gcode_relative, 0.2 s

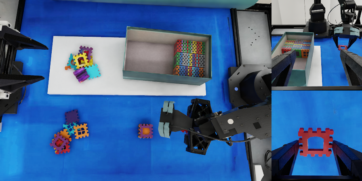R -129 -199 66, 0 0 -100, 99 -16 0, 47. L -2 188 297, -1 -100 2, -100 1 2, 61. Camera -130 10 655, 20 -5 -98, 1 -100 6

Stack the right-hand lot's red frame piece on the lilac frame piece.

T1 G91 G1 X-6.1 Y43.1 Z12.2 A-0.3 B0.1 C2.6 S36.0
